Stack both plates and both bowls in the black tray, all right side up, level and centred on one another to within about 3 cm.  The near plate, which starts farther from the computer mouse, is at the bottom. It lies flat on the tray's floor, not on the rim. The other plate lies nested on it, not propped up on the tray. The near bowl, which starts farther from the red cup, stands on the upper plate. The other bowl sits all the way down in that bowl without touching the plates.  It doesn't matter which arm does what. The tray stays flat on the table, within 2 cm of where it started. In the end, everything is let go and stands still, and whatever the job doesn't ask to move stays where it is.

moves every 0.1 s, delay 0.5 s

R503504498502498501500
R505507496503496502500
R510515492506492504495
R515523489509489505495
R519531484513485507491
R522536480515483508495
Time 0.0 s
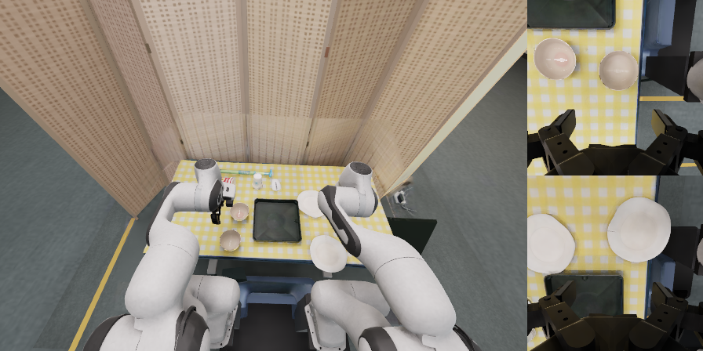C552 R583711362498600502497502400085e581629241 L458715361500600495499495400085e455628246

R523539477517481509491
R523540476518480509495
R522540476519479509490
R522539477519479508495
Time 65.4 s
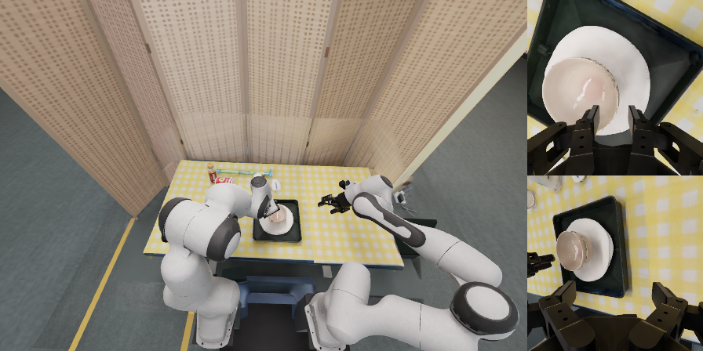C552 R586736384447584508583554488085e649657266 L513756389515599508414517452036e466624301

L458484483498502500514
L462486484499503499513
L468488486499503499500
L473490486499503499509
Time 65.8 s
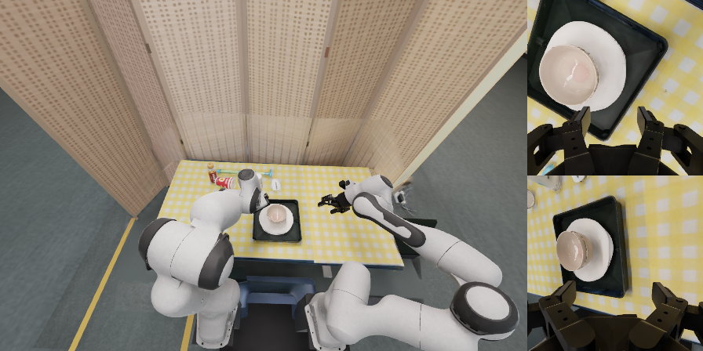C552 R586736384447584508583554488085e649657266 L498744387514599509413516453061e463621286

L477493487498502499509
L481495488498502499507
L483496489498503500500
L485497490498503500500
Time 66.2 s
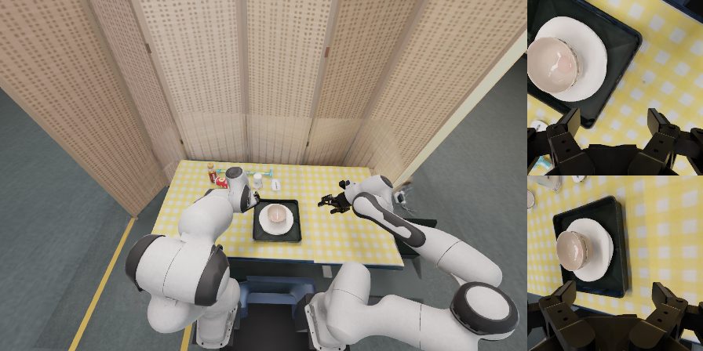C552 R586736384447584508583554488085e649657266 L486739385514599509413516453077e461620278

L485497490498503500500
L484498490498503500500
L484498490498503500500
L486499491498503500500
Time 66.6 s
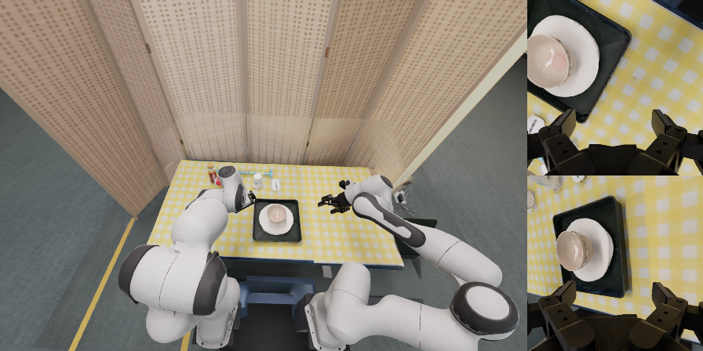C552 R586736384447584508583554488085e649657266 L482737384514599509414516452085e461620274

L489501491
L491502492
L492502492
L492503492
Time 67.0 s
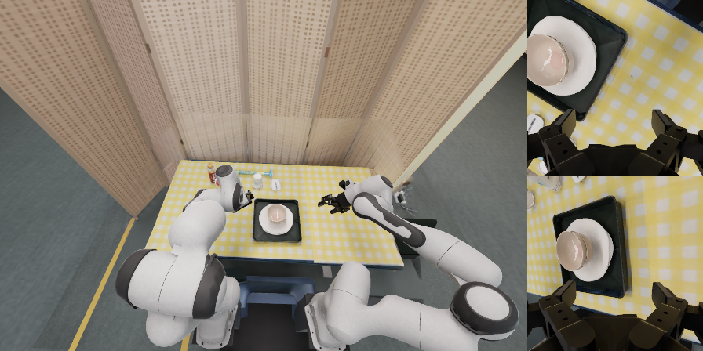C552 R586736384447584508583554488085e649657266 L480735383514599509414517452085e461620272

L492502492
L493502493
L495501496
L498500498
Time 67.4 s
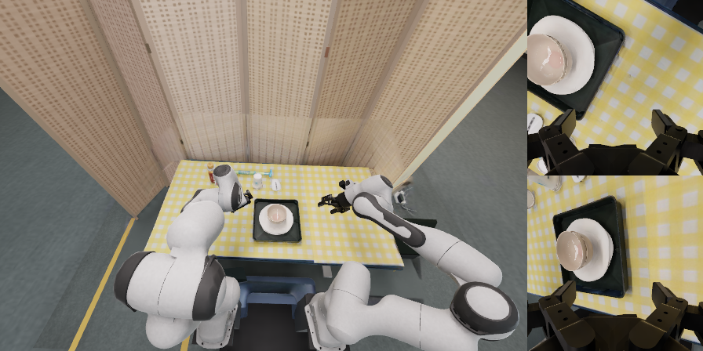C552 R586736384447584508583554488085e649657266 L479735383514599508413517453085e460620272

hold
hold
hold
hold
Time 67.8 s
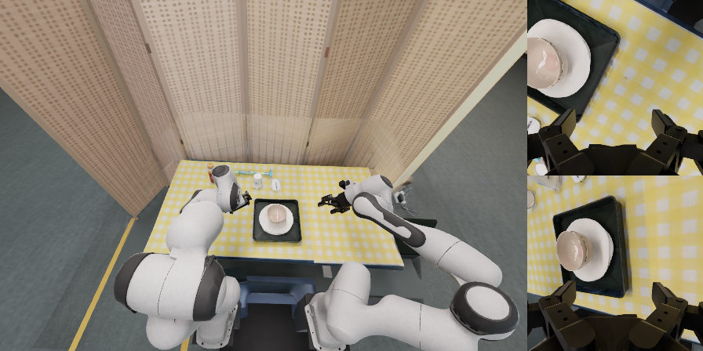C552 R586736384447584508583554488085e649657266 L477735381514599507412516454085e461621271

hold
hold
hold
hold
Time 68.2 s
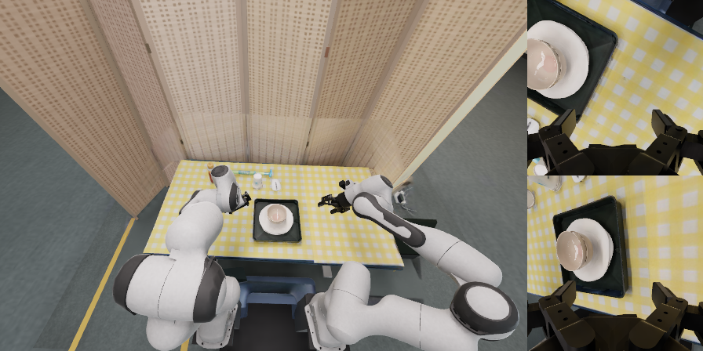C552 R586736384447584508583554488085e649657266 L477735381514599507412516455085e461621271

hold
hold
hold
hold
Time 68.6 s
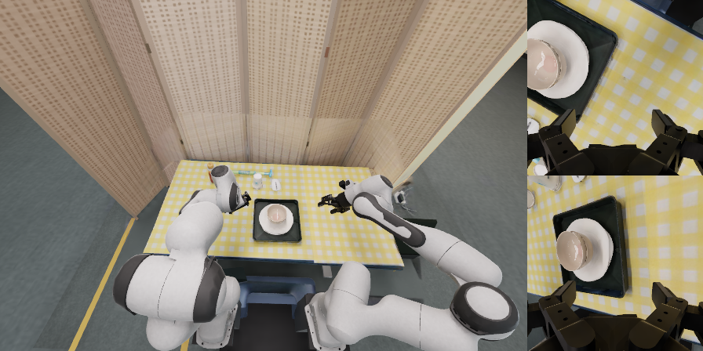C552 R586736384447584508583554488085e649657266 L477735381514599507412516455085e461621271

hold
hold
hold
hold
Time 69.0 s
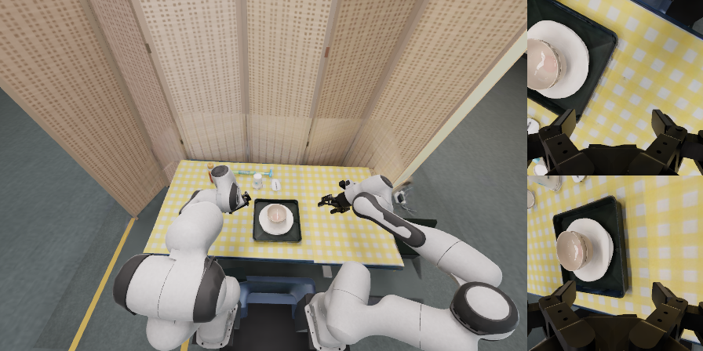C552 R586736384447584508583554488085e649657266 L477735381514599507412516455085e461621271

done
